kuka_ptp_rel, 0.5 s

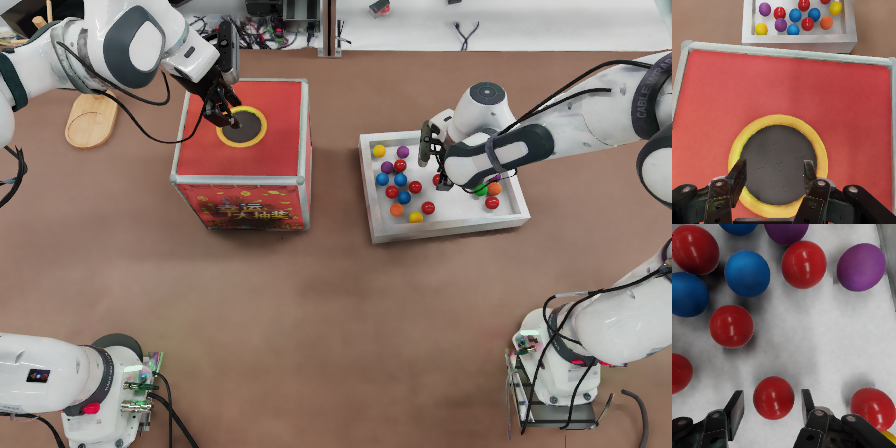R joints 17 14 5 -141 -3 155 -50, 443 -336 51, 0 0 -100, 97 -25 0, 51. L joints -11 0 -20 -115 -20 125 69, 486 178 328, 1 -34 -94, -100 -2 0, 52. Camera -73 23 1027, 38 -5 -92, -9 -100 2

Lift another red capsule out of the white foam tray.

R: PTP_REL {A1 0.10, A2 0.04, A3 -0.12, A4 0.01, A5 0.03, A6 0.01, A7 -0.02}
R: GRIP(9.1)
L: PTP_REL {A1 0.00, A2 0.00, A3 0.00, A4 0.09, A5 0.00, A6 0.00, A7 0.00}
L: GRIP(52.3)
